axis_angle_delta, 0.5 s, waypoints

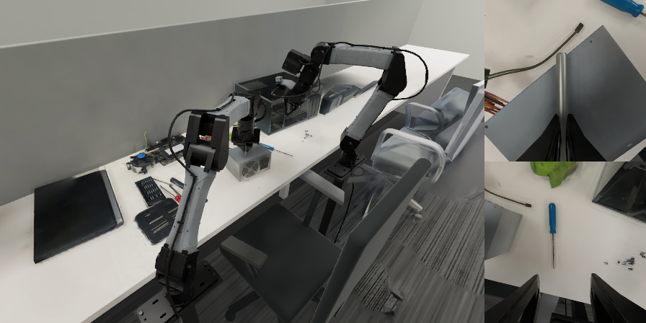R 240 -283 201, 31 9 -95, 27 -96 -1, 49. L 266 -64 99, 25 -23 -94, -74 -68 -3, 9. Camera -318 469 647, 59 -52 -61, -66 -75 0

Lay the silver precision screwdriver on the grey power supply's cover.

right position: 0.0 0.0 0.0; rotation: -0.90 -0.42 0.07 0.3; gripper: 5.0
left position: -0.5 -0.1 0.1; rotation: -0.02 0.89 -0.45 1.6; gripper: 0.0
